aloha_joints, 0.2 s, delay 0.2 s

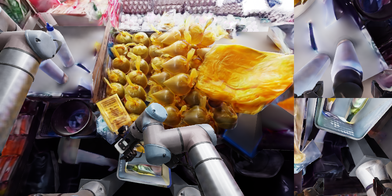R joints 101 -95 129 -101 -51 -106, 237 104 145, -41 57 -71, -90 -40 20, 88. L joints 94 -77 81 -110 -72 -47, 634 515 332, 23 34 -91, -81 59 1, 88. Camera 227 -56 821, 38 5 -92, 4 -100 -4
[1.645, -1.339, 1.420, -1.914, -1.249, -0.815, 1.00, 1.759, -1.665, 2.251, -1.762, -0.885, -1.850, 1.00]

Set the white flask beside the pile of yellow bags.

[1.645, -1.339, 1.420, -1.913, -1.248, -0.819, 0.54, 1.736, -1.669, 2.204, -1.692, -0.807, -1.908, 1.00]
